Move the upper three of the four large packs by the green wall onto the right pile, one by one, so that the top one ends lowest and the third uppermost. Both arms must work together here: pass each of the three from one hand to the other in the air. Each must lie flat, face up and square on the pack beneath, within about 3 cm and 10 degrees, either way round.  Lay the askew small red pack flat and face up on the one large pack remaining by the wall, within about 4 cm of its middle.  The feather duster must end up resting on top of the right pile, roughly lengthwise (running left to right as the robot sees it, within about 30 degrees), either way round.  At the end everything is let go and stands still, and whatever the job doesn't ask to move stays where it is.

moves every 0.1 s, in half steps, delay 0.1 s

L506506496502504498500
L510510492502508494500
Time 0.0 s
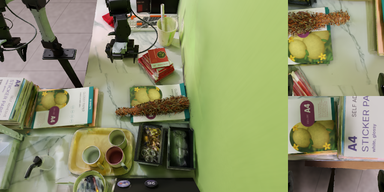C562 R351678388501588452400500499098 L478682388499590457400501503098

L527526479506522488500
L543540468509532480500
L553552462513542475500
L552554458513550473500
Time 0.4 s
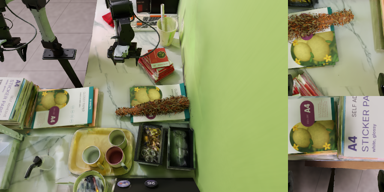C562 R351678388501588452400500499098 L483687384501592461401506513098

L552552458513554473500
L555550460513554473500
L555550460513556473500
L557548460513556475500
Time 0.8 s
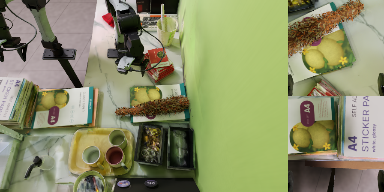C562 R351678388501588452400500499098 L491696378502595468408515537098

L556544458511556476500
L556542456511556478500
L556538456511558478500
L556536456511558480500
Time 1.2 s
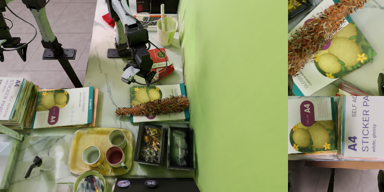C562 R351678388501588452400500499098 L500705370504597475424519563098

L558538458511558482500
L557540460513558481500
L557542462515558483500
L555544464515558485500
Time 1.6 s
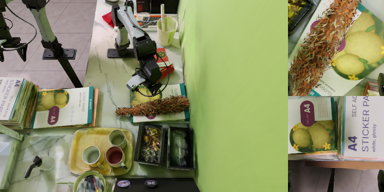C562 R351678388501588452400500499098 L508712364505598479442520579098

L551542468516556487500
L545538474516552491500
L537532481514544493500
L528526489514538495500
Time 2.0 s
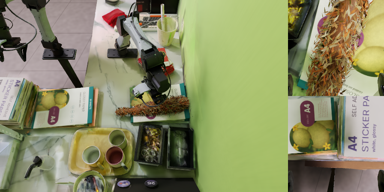C562 R351678388501588452400500499098 L516718357507598482464519591098

L520524499514530497500
L514520503514526499500
L512518506514522501500
L510518506514518501500
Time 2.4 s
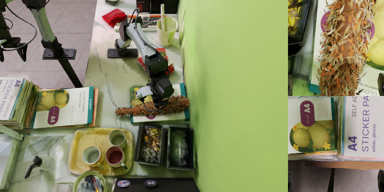C562 R351678388501588452400500499098 L519721354508598484477518596098

L510520508514516501500
L506518512512512504500
L506518512512512504500
L506516512512510504500
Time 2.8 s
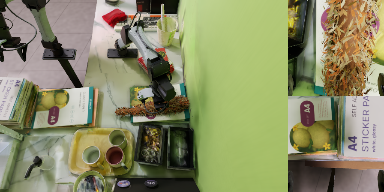C562 R351678388501588452400500499098 L521722353508599485483516597098

L502512512510508504500
L501512514510506504500
L497510516510504506500
L497510516510502506500
